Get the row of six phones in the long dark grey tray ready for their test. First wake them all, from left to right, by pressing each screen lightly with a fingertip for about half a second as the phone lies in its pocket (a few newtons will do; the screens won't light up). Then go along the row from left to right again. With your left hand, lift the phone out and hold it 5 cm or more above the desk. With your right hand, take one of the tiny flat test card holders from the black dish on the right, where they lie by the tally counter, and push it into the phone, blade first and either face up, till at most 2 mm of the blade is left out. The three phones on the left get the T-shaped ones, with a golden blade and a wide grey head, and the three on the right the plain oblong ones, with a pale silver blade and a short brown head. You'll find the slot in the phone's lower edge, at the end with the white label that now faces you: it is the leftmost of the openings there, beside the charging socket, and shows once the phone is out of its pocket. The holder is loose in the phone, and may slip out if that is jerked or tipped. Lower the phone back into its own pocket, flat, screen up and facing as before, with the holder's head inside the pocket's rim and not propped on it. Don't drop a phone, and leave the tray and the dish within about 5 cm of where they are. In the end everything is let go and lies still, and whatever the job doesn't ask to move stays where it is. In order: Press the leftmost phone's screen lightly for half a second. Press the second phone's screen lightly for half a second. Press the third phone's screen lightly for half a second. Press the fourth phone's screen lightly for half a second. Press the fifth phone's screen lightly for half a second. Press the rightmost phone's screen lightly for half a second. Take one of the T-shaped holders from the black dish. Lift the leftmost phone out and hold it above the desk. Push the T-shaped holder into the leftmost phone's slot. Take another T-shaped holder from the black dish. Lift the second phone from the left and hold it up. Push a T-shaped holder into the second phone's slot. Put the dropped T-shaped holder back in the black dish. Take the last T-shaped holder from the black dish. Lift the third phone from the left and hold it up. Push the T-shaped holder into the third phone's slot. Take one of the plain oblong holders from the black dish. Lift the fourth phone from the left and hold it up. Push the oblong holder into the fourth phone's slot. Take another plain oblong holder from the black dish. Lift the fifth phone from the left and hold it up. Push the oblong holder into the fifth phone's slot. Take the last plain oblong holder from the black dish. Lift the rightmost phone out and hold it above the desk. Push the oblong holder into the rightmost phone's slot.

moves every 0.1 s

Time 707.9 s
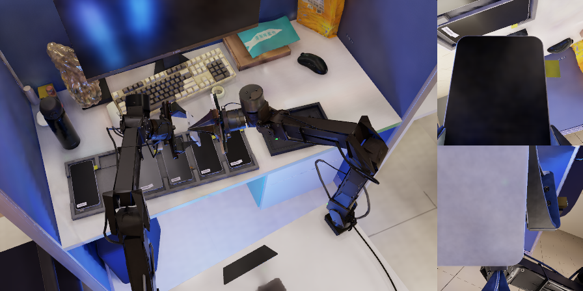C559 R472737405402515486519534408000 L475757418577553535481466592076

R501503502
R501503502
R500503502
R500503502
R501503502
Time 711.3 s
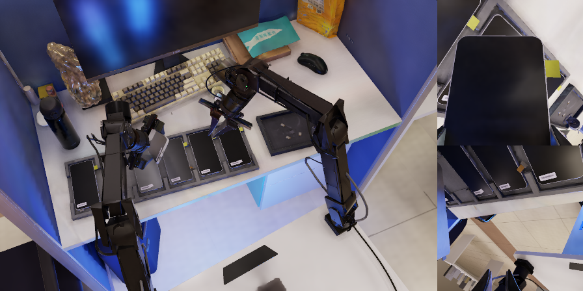C559 R486756410450579464586546480013 L447767409536585539545447572076

R487516494513485493506 L471513495506506522490
R487515495513485493500 L470513495506507522490
R487515495513485493506 L470512495507507522490
R487515495513486492500 L470511496507506522490
R487516495513486492500 L469512496507506522490
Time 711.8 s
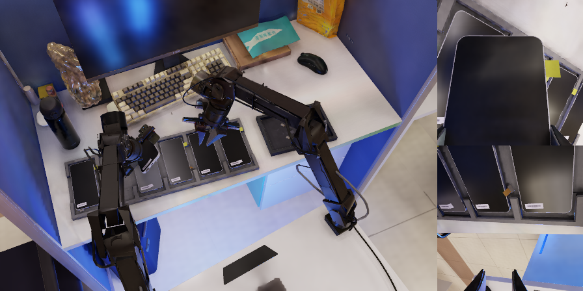C559 R480766409471592474594532510021 L437771406518587546567455559076

R487516495513486492500 L468514497507506523490
R487516495513486493500 L469517496506506523490
R487516495512486493500 L468518497506505523490
R487516496512486492500 L468519497507505522490
R487517496513485492500 L467520497508505522490
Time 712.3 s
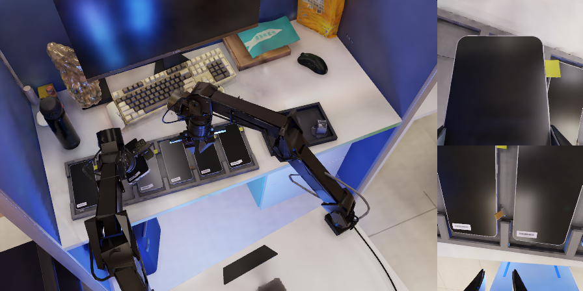C559 R474777409491599490593512536021 L427779403502584555584469545076

R489523496511487493500 L468520497507505522490
R491525496509490495500 L471517499507504521490
R492518498506493498500 L476511500505502517490
R493513499503497501500 L477509500505502516490
R494511498 L478510499504501515490
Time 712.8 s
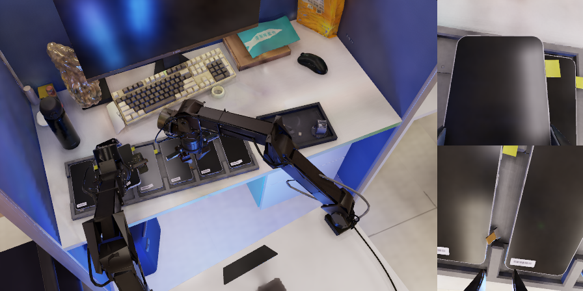C559 R473789408501600500588499548021 L419786402491577563592483534076

R494509497 L479511498503501514490
R493504497500499503500 L480509499503500513490
R493499497500499503500 L482508499503499511490
R494496497 L484508499502499510490
R495496496 L485508498501498509490
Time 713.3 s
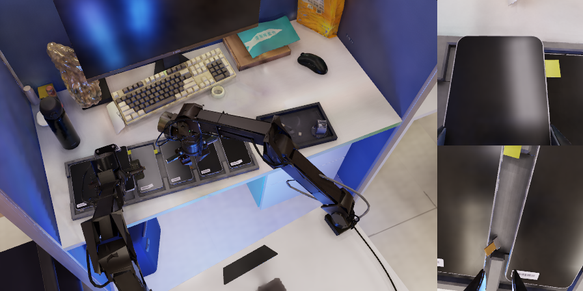C559 R472792408500600501588499548021 L415789401486572568595492529076

R496496496 L485509498501498509490
R496496496 L485509498500498509490
R495496497 L485508498500498508490
R496496497 L488506498500497506490
R497496498 L490505498499497505490
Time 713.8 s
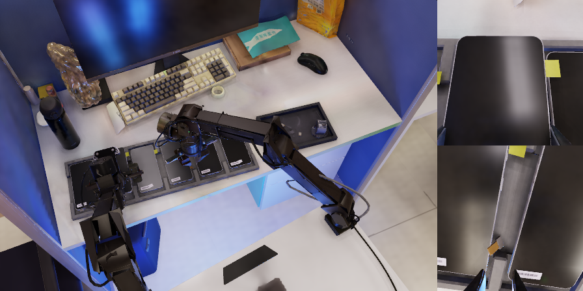C559 R472792408500600500588500548021 L412791401483570570596496527076

R498497498 L492504499499497504490
R499497499 L492504499499497504490
R499497500 L492504499499496504490
L492504499499496504490
L493504498499497503490
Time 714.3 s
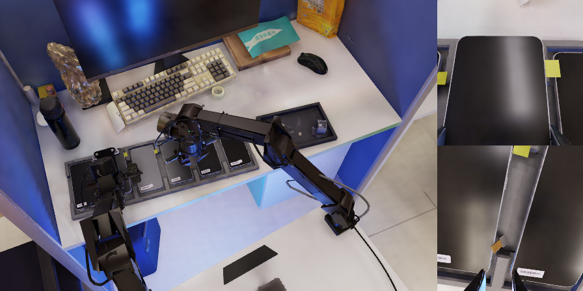C559 R471791407499600500587501548021 L411792400480569569596499529076

L496502499
L498501500
hold
hold
hold
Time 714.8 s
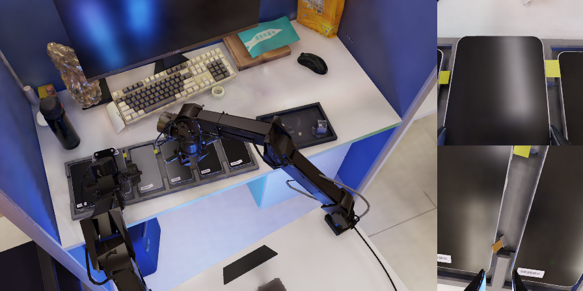C559 R471791407499600500587501548021 L411792400479569569596500530076

hold
L499504500
L498509500499500501490
L498511500
L499511499
L499508500
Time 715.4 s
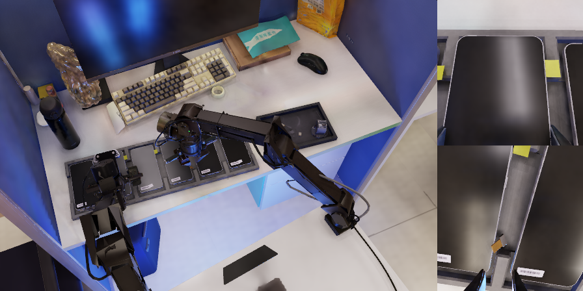C559 R471791407499600500587501548021 L410796400479570568596501529076

L499506501
L499506500
L500505500
L500505500
L500504500
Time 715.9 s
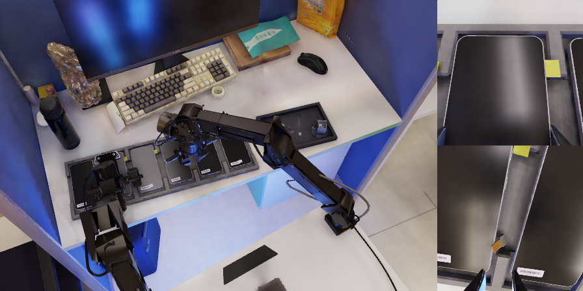C559 R471791407499600500587501548021 L410799401478570568596501530076

L500504500
L500504500
L500502500
hold
L500502499
hold
L501502499
L500501499
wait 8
R500501500501493500500
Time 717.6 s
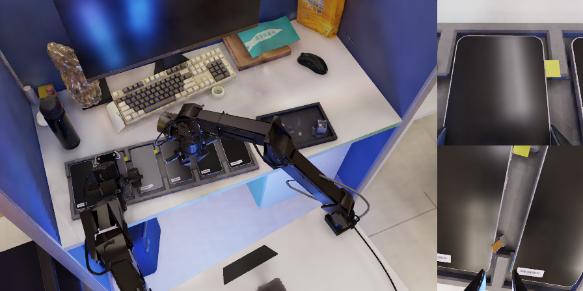C559 R471791407499600500587501549021 L410799401478569569596501529076

R499501500501486500500
R499501500501480500500
R498501500501478499500
R498501500501478499500
R500504500501478499500
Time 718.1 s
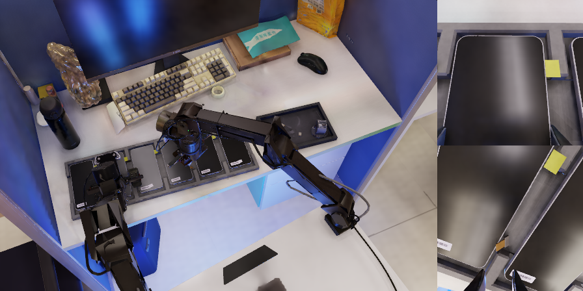C559 R471790408498600500569501572021 L410799401478569569596501529076

R501506500501477498500
R500505500502477498500
R500504500502477499500
R500505500501478498500
R499505500501478499500
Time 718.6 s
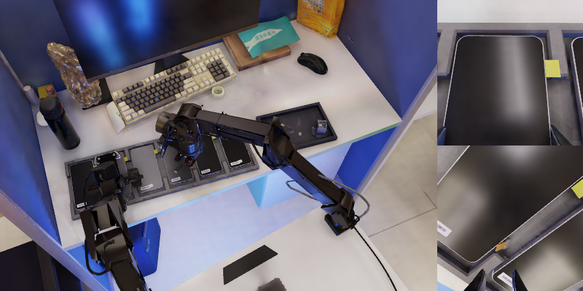C559 R470790407499600501541500591021 L410799401478569569596501529076

R499504500501478499500
R500505500501477498500
R499504500502477499500
R500505500502477498500
R499505500501478498500
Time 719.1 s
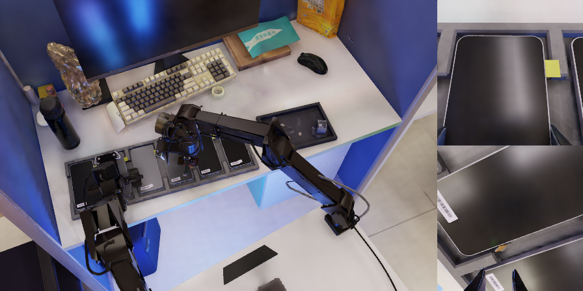C559 R470791408499600502508498600021 L410799401478569569596501529076

R499504500501478499500
R500505500501478498500
R500505500501477499500
R499504500501477499500
R499505499501478499500
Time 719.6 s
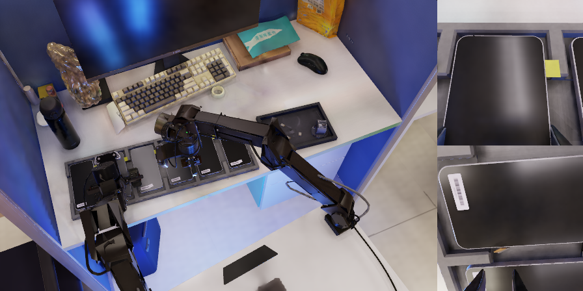C559 R470791408499600502474498597021 L410799401478569569596501529076

R498504500501478499500
R499506500501477499500
R499507500501477499500
R499509500501478499500
R498509500501478499500
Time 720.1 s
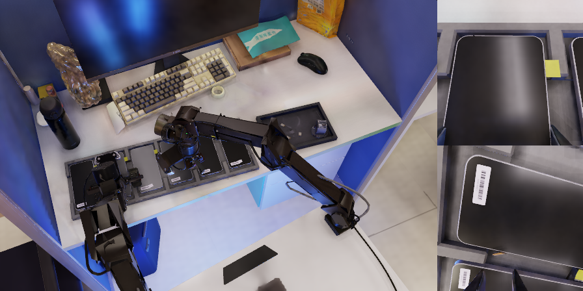C559 R470793408499600503444497582021 L410799401478569569596501529076

R499508499501481499500
R499508499501485499500
R499506499501491499500
R499504500501496500500
R500504499
